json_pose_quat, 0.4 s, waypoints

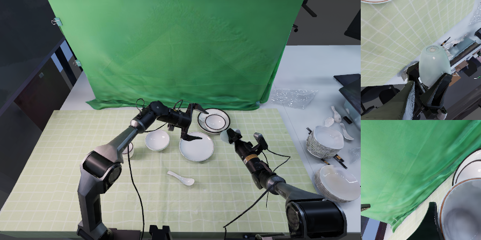R 388 -206 183, 93 32 -20, 1 -55 -84, 71. L 392 -64 244, 16 -84 -52, 79 -21 58, 99. Camera -104 -9 875, 63 4 -77, 6 -100 -1
{"right": {"position": [0.388, -0.206, 0.183], "rotation": [0.398, -0.729, 0.261, -0.492], "gripper": 0.071}, "left": {"position": [0.392, -0.064, 0.244], "rotation": [0.464, 0.763, 0.424, -0.150], "gripper": 0.099}}

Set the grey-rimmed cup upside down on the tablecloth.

{"right": {"position": [0.383, -0.203, 0.192], "rotation": [0.445, -0.700, 0.279, -0.484], "gripper": 0.030}, "left": {"position": [0.390, -0.089, 0.236], "rotation": [0.456, 0.750, 0.432, -0.204]}}
